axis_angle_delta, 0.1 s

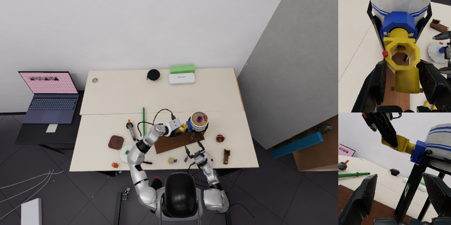R 281 -82 157, 79 52 34, 40 -84 36, 69. L 351 -19 210, 26 -74 -63, -94 -33 0, 41. Camera 20 39 1116, 44 0 -90, -2 -100 -1

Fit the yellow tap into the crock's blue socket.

right position: 0.0 0.0 0.0; rotation: -0.10 0.88 0.47 0.1; gripper: 7.0
left position: 0.1 -0.2 0.1; rotation: 0.62 -0.72 0.32 0.3; gripper: 2.5
